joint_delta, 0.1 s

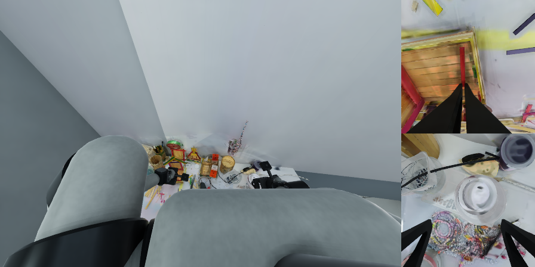R joints 51 37 23 -147 19 63 -13, 304 -277 145, 44 8 -89, 17 -98 0, 89. L joints -3 50 -47 -95 -43 23 -42, 368 238 27, 13 0 -99, -98 14 -13, 3. Torso joints 411. Base. Camera 65 59 789, 69 0 -72, 0 -100 0

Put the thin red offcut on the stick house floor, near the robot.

L500500500500496500500506 B500500500
